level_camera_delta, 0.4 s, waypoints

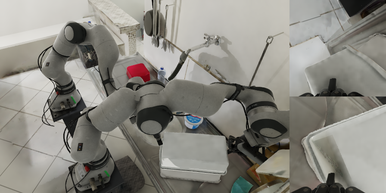R 391 824 446, -38 92 13, -80 -40 45, 0. L 70 837 502, 36 52 -77, 15 78 60, 0. Camera 1052, -1 71 70, 100 1 0

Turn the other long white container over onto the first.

R479507513497501511500 L544499515496495497500
